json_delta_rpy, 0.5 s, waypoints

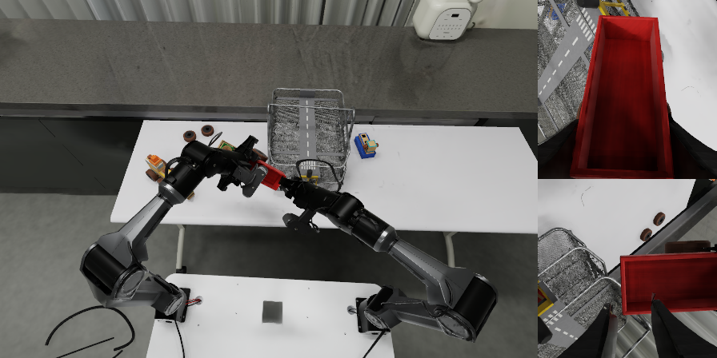R 270 -33 259, 62 52 -58, 0 74 67, 24. L 310 73 288, 48 -36 -80, -60 53 -60, 52. Camera -130 -2 938, 52 3 -85, 5 -100 -1

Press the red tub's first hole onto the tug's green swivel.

{"right": {"position": {"x": 11.2, "y": 4.7, "z": -16.2}, "rotation": {"roll": -2.0, "pitch": 1.8, "yaw": 0.5}, "grip": 0.23}, "left": {"position": {"x": -0.1, "y": 0.1, "z": -0.2}, "grip": 0.38}}
